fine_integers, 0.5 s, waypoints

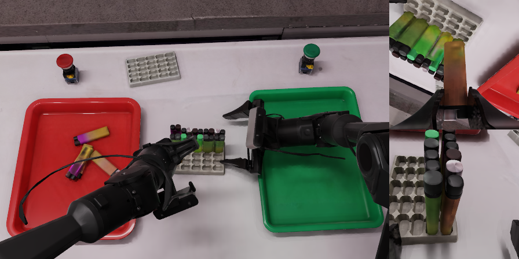R 374 -92 27, 19 83 -52, 98 -15 12, 100. L 309 41 134, 60 -15 -79, -23 91 -35, 22. Camera -2 0 871, 43 -2 -90, -6 -100 0
37446,-9235,2707,-17256,-15802,-10867,9952,30925,4119,13408,-4456,24705,-3506,2163

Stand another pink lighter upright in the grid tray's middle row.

37257,-9424,2210,-17340,-16008,-10637,9980,31834,1556,14727,74,23720,-495,1120
